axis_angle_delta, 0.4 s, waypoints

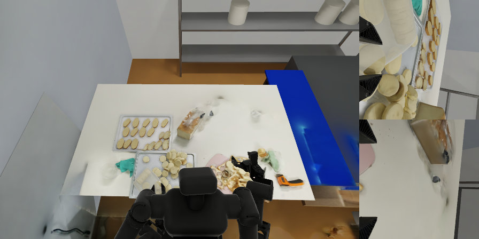R 373 -325 199, 79 23 -57, 28 -96 -1, 108. L 189 228 41, 95 18 -25, 21 -97 12, 50. Camera -116 47 1403, 53 3 -85, 2 -100 -2

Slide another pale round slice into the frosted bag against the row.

left position: 1.0 2.9 -0.9; rotation: 0.46 -0.48 0.75 7.5; gripper: 4.8
